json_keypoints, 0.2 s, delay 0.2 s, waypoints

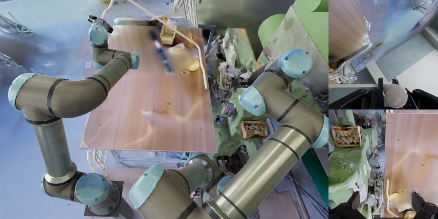R 374 -337 462, 48 1 -88, 0 100 1, 88. L 830 360 444, 91 23 -36, 1 83 56, 18. Camera -167 2 1084, 56 0 -83, 3 -100 2
{"right": {"points": [316.4, -337.5, 567.1, 374.1, -390.6, 461.6, 374.0, -283.0, 462.2]}, "left": {"points": [721.8, 332.8, 486.8, 830.7, 375.9, 454.6, 830.2, 344.7, 433.4]}}

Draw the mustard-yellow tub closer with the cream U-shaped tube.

{"left": {"points": [748.3, 334.4, 486.6, 857.1, 370.2, 449.4, 856.9, 353.6, 438.3]}}
